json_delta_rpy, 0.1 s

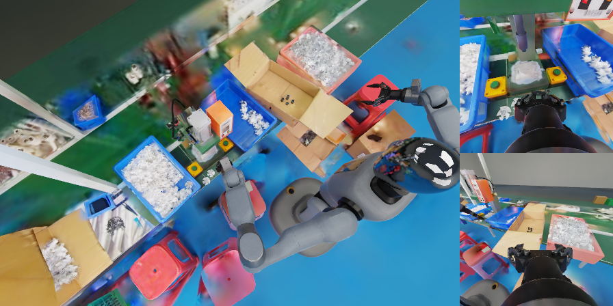R 300 -457 257, 76 30 -57, 37 -93 -1, 103. L 558 341 60, 54 -14 -83, -25 -97 0, 18. Camera 261 526 1373, 22 -19 -96, -65 -76 0

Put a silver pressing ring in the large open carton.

{"left": {"position": {"x": -1.3, "y": -22.8, "z": 15.3}, "rotation": {"roll": 0.2, "pitch": -0.2, "yaw": -2.5}, "grip": 0.00}}
